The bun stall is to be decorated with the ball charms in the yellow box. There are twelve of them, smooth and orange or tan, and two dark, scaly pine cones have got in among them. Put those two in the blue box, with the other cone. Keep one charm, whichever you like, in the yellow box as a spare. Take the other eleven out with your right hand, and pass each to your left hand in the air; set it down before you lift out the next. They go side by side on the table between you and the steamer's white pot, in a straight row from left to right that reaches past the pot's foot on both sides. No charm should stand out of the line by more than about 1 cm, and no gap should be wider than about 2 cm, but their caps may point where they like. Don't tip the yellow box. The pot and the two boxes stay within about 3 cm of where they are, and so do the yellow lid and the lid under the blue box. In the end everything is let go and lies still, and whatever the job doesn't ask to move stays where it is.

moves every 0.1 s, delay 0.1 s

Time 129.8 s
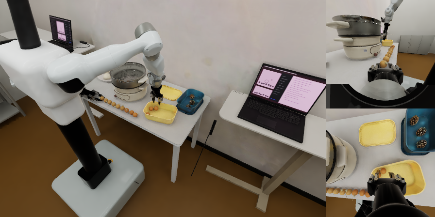C543 R487716487497598518584512447048e486569416 L374729517592532477475500403048e266651474

R497527503e503526505 L500493500500500499509
R497521502 L497491500
R499513501 L495481500
R498508501 L493475498
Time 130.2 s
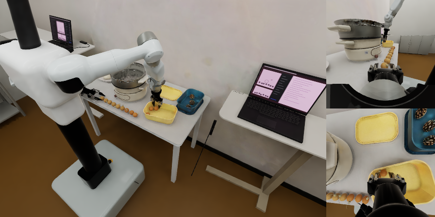C543 R487725487497598518584512447048e487577419 L373724518592531477475501403057e264649474

R499503501 L496471497
R499502501 L500472494e485487493
L510479488500499500500e490494490
Re502505496 L517485485
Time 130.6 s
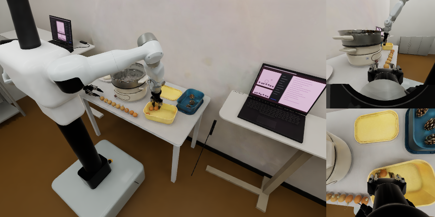C543 R487726487497598518584512447048e487578419 L374713518592532478476501403057e259645473

R499500501500500500495e502505496 L523490479499499500500
R499501500500500500495 L526493479499498500500
R500501499500500500476 L527495476499498499500
R500501500500500500479 L527495476499498499500
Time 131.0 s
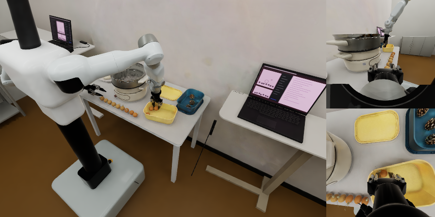C543 R486726488497598518584512447039e487579419 L384710511593532481479501402057e258646470

R500501500500500500486 L527495476499498500500
R500501500500500500489 L527494477500498500500
R500496499500500500489 L527494477500498499500
R501490498500500500489 L527495476499498499500
